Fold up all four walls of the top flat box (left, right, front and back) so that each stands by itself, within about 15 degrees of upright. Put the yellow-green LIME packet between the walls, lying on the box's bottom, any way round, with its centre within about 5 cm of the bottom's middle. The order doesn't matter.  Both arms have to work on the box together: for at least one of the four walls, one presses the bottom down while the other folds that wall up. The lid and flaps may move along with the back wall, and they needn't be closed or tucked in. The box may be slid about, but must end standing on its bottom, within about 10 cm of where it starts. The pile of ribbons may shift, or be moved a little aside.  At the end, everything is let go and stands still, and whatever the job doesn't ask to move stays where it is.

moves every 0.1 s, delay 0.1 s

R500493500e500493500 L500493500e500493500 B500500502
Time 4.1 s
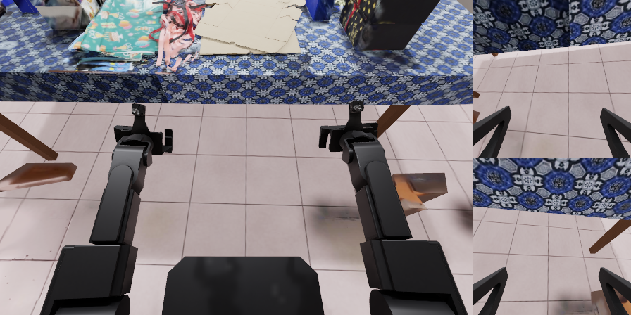C559 R574629348511551585599485496099e577607229 L430629345489552585599516504099e427607227

R501484502e500486501 L501489498e501487498
R501477502e500479501 L501482498e501480498
R501472501e500474501 L500475498e500474498
R501468501e500469500 L500471498e500469498
R501464501e500465501 L500467498e500465498
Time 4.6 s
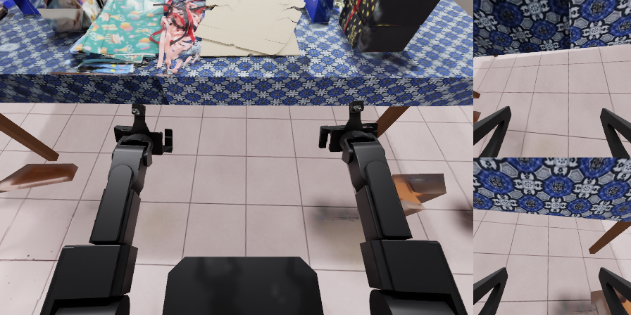C559 R583624349511552585599485496099e586602231 L439625347488552585599516504099e436602229

R501460501e500461500 L501463498e501462498
R501457502e500458500 L501459499e501458498
R501457502e500454501 L501459499e501454498
R501457502e499450500 L500460499e501450498
R500457502e497446500 L499459500e501446498
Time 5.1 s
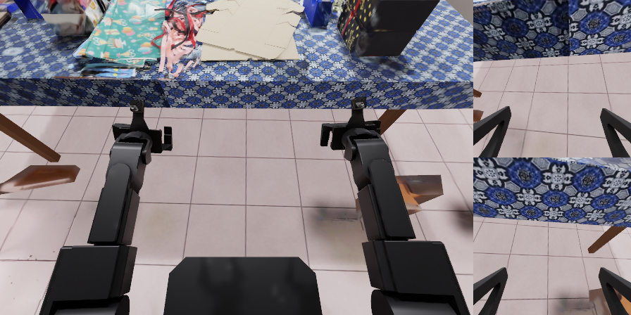C560 R579627348512552584599485496099e582607230 L435628346489553584599515504099e431608229

R501457502e496443500 L499458500e503443498
R500456503e495439500 L499457500e504439498
R501456503e494435499 L499456501e505435498
R500461504e493439499 L499463502e506438498
R501468504e491442499 L499470502e508442497
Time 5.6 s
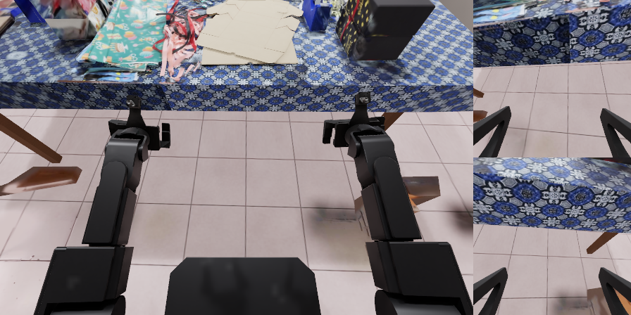C560 R579618353511553584599485496099e585603236 L436619350488553584599515504099e431603233

R500466504e491438499 L500468501e508438497
R501469503e491441499 L499472501e508441497
R500465504e491437499 L499468501e508437497
R501468504e491440499 L499471501e508440497
R500464504e491436499 L499467501e508436497
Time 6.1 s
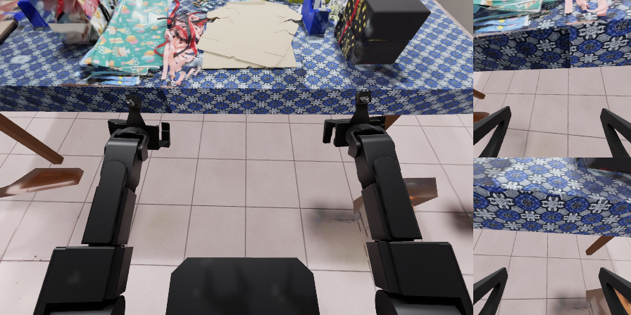C560 R579617350512552584599485496099e584602233 L436618348489553584599515504099e430603231

R501467504e491439499 L499470501e508439497
R501470504e491442499 L500472501e508442497
R501466504e491438499 L499469501e508438497
R501469503e491441499 L499472501e508441497
R501465504e491437499 L499468501e508437497
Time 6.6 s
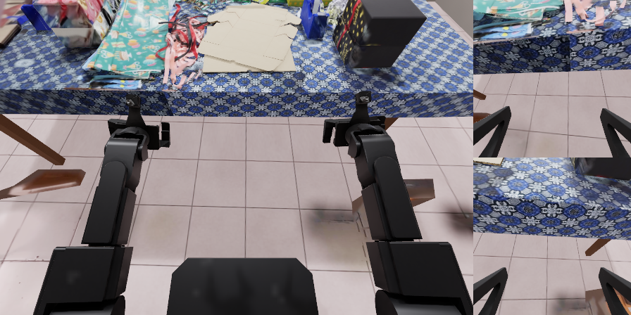C560 R579619352512552584599485496099e583604234 L435620350489552584599515503099e429605233

R501468503e491440499 L499471501e508440497
R501465504e491436499 L499467501e508436497
R501468504e491439499 L499470501e508439497
R501470504e491442499 L499472501e508442497
R501474504e491445499 L499476501e508445497
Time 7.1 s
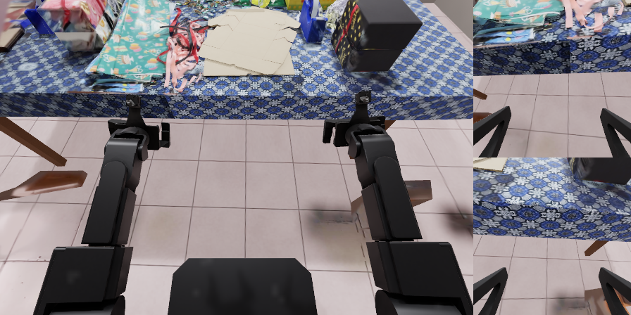C560 R579619349512552584599485495099e583604232 L435620348489553584599515503099e429605231

R501476503e491448499 L499479501e508448497
R501479502e491451499 L499483500e508451497
R501480502e491454499 L500484499e508454497
R501480502e492457499 L500484499e508457497
R501481501e492460499 L499484499e507460497
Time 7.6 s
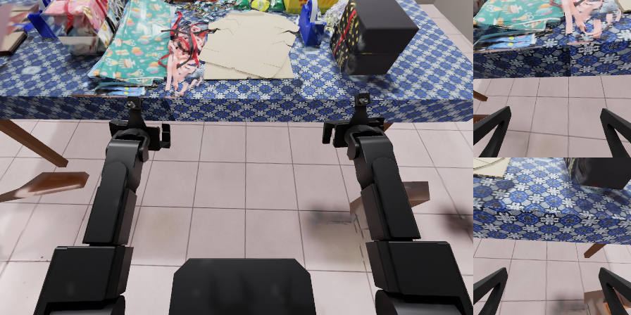C560 R579621351512551585599485495099e582605233 L435622350489552585599516503099e428605232

R499481501e492463499 L500485499e507463498
R499482501e493466499 L500484499e507466498
R500483501e494468499 L501484499e507469498
R501483500e496471499 L502484499e506471499
R501482500e497473499 L500484500e504474499
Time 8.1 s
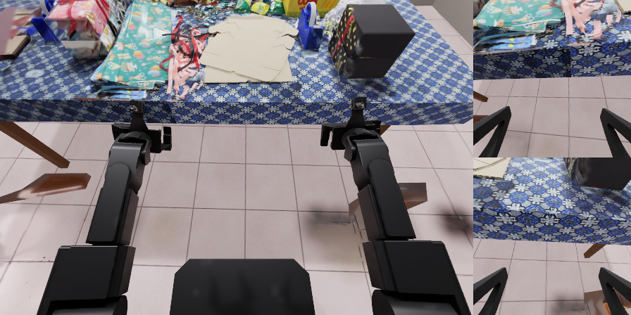C560 R579626352511551585599485496099e583606234 L435627349488552585599516504099e432607231

R500483500e498476500 L500483500e502476500
R499484500e498479499 L500483500e501479500
R500485500e499482499 L501484500e501482500
R500487500e499485499 L501486500e501485500
R500490500e499488499 L501490500e501488500
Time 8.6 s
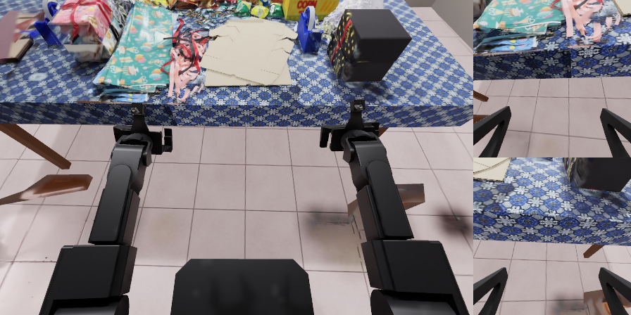C560 R579628353511551585599485496099e582607235 L435630350488552585599516504099e432608232

R500493500e499491500 L501492501e501491500
R499496500 L501495500
L501498500
hold
L501498501
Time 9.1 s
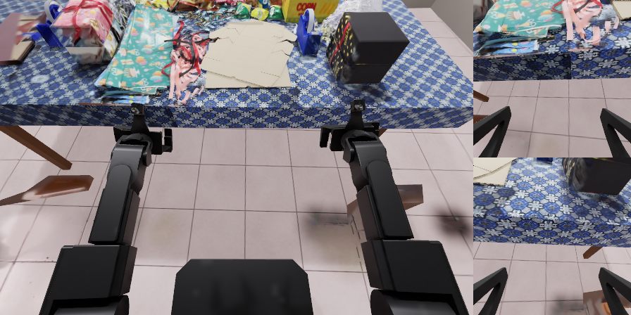C560 R579626351512551585599485495099e581605232 L435627349489552585599516503099e431605231

L501498501
L501498501
hold
R491485491497498502481 L516484490497503498461
R483470483494497504481 L530470479494507496461
R477452481497496506491 L541453476497509495475
R476454478497495506500 L542453475496509495500
R477457477496495506500 L544454475496510494500
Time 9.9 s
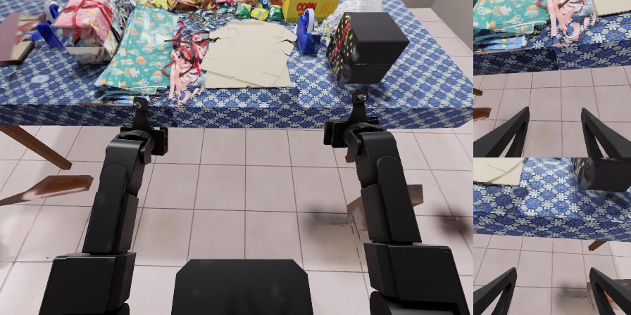C560 R574618346507559580599489500079e581605232 L442620342495561579599512497057e431606228

R477458477496496506500 L542454475496510495500
R477456479496496505500 L542455474496509495500
R475455479496495506500 L543455475496509495500
R484467490500497504500 L529467486500507496500
R493480500504499501500 L512480499504503499500
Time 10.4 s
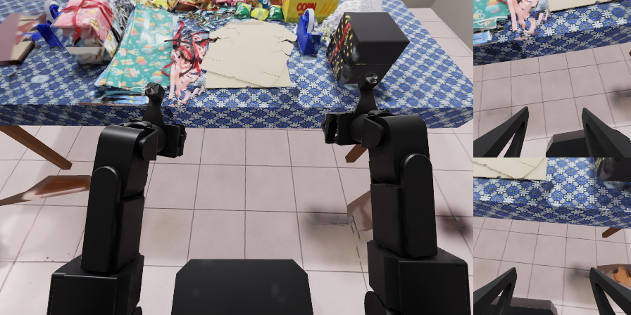C560 R563600334495570571600499508079e579606232 L463602327514573568598500480059e436607228

R497495500 L501491502
R497499499 L502493502
R497500499 L502493502
R497500499 L502493502
R497500499 L501494501
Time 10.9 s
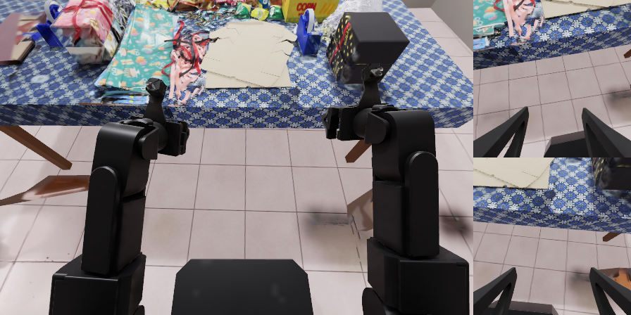C560 R562597334494569572600500508079e578606233 L464600327515571569598499479059e437607229

L500496501
L500498501
hold
hold
B505501500
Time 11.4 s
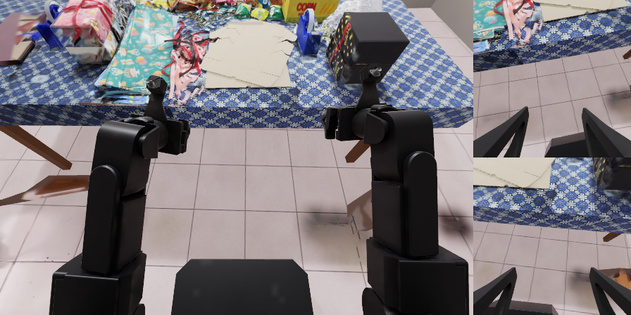C560 R561597334494569572600499509079e578606234 L465599327516570569598500479059e437607230

B510501500
B515501501
B519502501
B520502500
B520503500
B520503500
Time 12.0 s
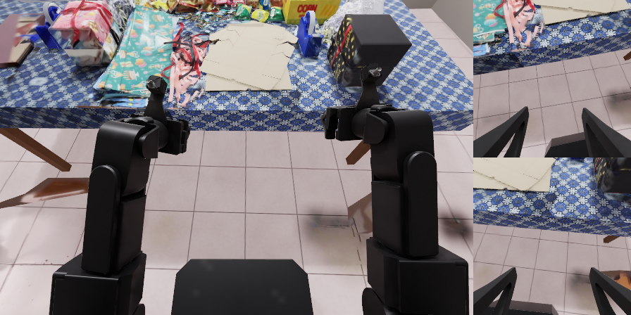C560 R560597334494569572600500509079e577606233 L463599327515570569598500479059e436607229

B520503500
B520503500
B520503500
B520503500
B520503500
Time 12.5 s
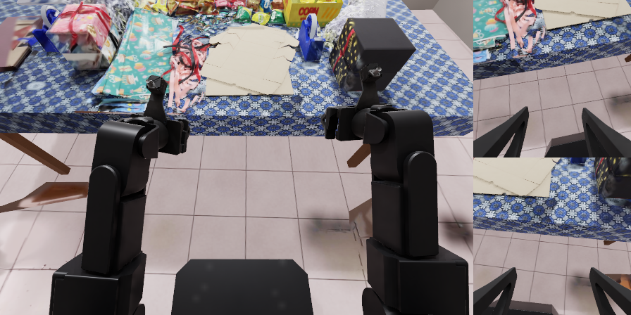C559 R567595338494569572600500509079e585604237 L470597331515570569598500479059e443605233

B520503500
B520503500
B520502500
B520502500
B520502500
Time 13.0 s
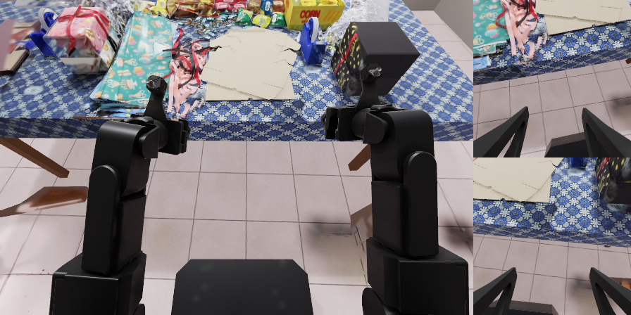C560 R562595336494569572600500509079e579604236 L465597330515570569598500479059e438605232

B520503500
B520503500
B520503500
B520503500
B520503500
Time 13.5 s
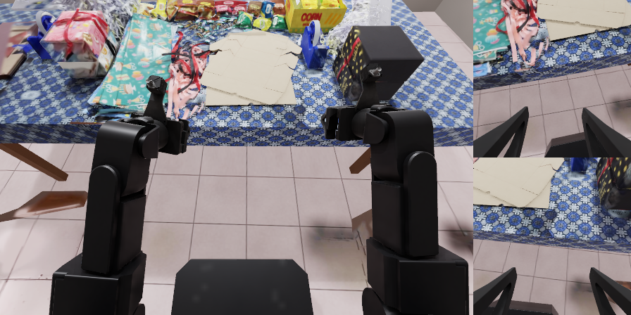C560 R558598336494569572600500508079e575607236 L461600330516570569598500478059e433608232

B520503500
B520503500
B520503500
B520503500
B520503500
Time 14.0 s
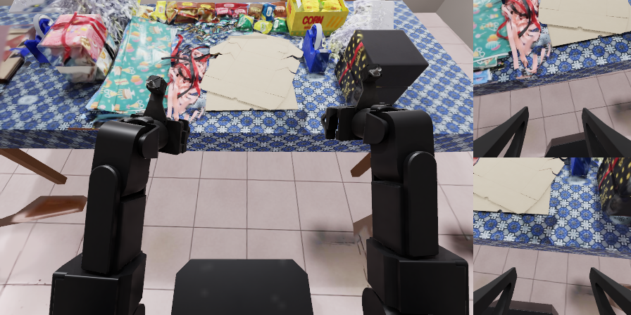C560 R561599333495569572600500508079e578608232 L464601327516570569598500478059e436609229

B520503500
B520503500
B520503500
B520503500
B520503500
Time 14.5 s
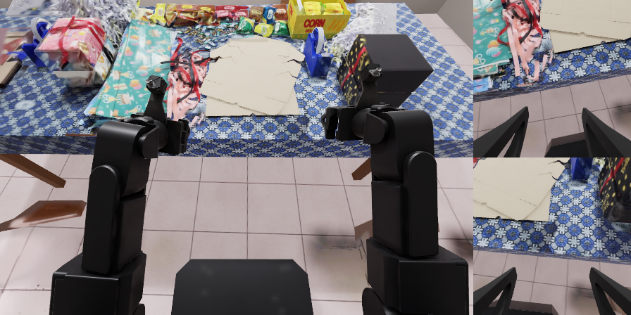C560 R561598334495569572600500508079e577607234 L464600329516570569598500478059e436608231

B520503500
B520502500
B520502500
B520502500
B520503500
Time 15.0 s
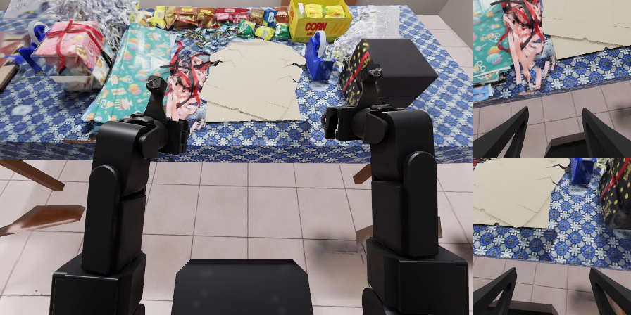C561 R561600334493569572599500510079e580608234 L465602326514570570598500480059e439610228

B520503500
B520503500
B520503500
B520503500
B520503500
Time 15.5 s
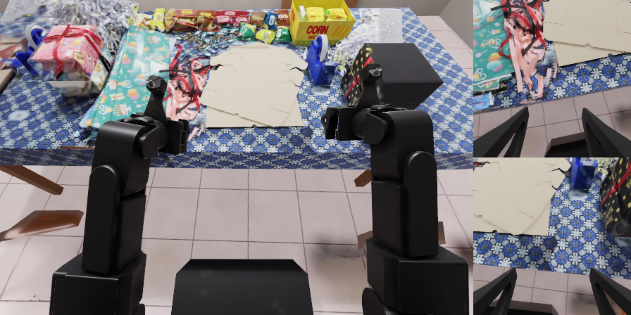C560 R560595331494569572600500509079e577604231 L463597324515570569598500479059e436605227

B520503500
B520503500
B520503500
B520503500
B520503500
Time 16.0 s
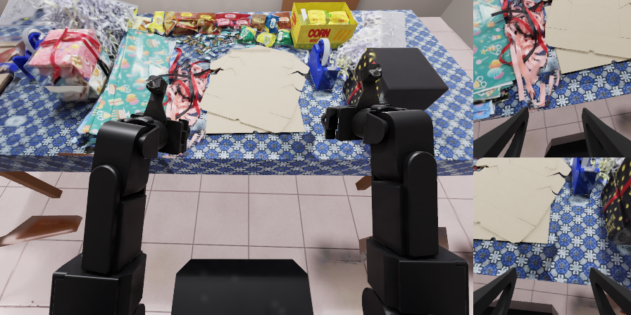C560 R560597334495569572600500508079e577606233 L464599328516570569598500478059e436607230

B520503500
B520503500
B520503500
B520503500
B520503500
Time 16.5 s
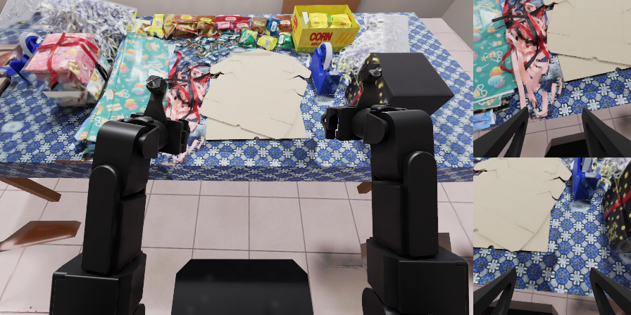C560 R560598335494569572600500509079e578607234 L464600328515570569598500479059e436608231

B520502500
B520502500
B520502500
B520503500
B520503500
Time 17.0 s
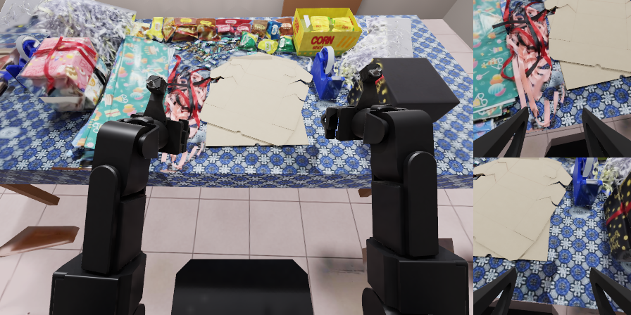C560 R561598334494569572600500509079e578607234 L465600327515570569598500479059e437608230

B520503500
B520503500
B520503500
B520503500
B520503500
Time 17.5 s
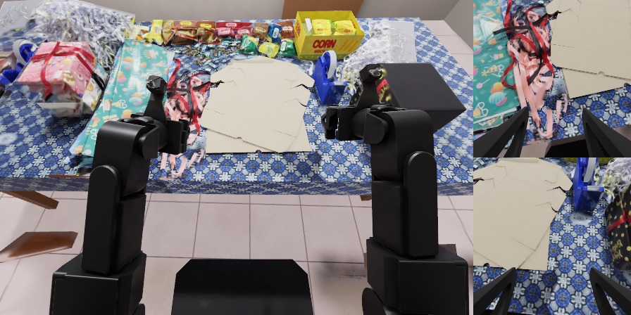C559 R561598337494569572600500509079e578607236 L464600330515570569598500479059e437608232

B520503500
B520503500
B520503500
B520503500
B520503500
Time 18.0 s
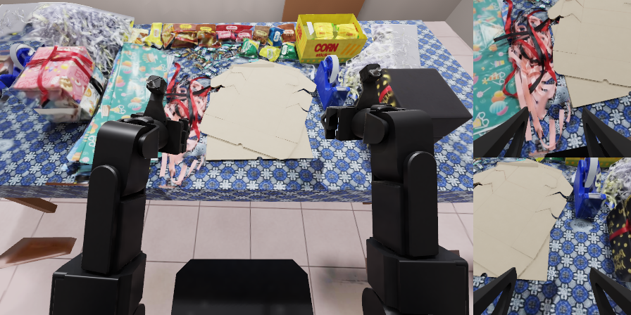C560 R561597334494569572600500509079e579606233 L465599327515570569598500479059e437607230

B520503500
B520503500
B520503500
B520503500
B520502500
